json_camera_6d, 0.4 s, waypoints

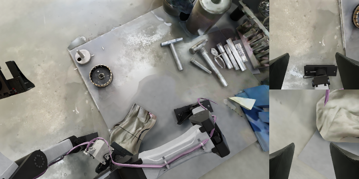R -72 317 565, -40 28 87, 50 -73 46, 66. L -423 -7 485, -13 -26 96, 96 -28 5, 87. Camera 784, 0 -18 -98
{"right": {"position": [-0.072, 0.317, 0.565], "rotation": [-0.771, -0.619, -0.151, 0.499, -0.734, 0.462], "gripper": 0.066}, "left": {"position": [-0.423, -0.007, 0.485], "rotation": [-0.259, -0.922, -0.287, 0.957, -0.284, 0.049], "gripper": 0.087}}

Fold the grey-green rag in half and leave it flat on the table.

{"right": {"position": [-0.071, 0.314, 0.551], "rotation": [-0.765, -0.622, -0.164, 0.486, -0.726, 0.487], "gripper": 0.066}, "left": {"position": [-0.423, -0.007, 0.484], "rotation": [-0.259, -0.922, -0.287, 0.958, -0.284, 0.049], "gripper": 0.087}}
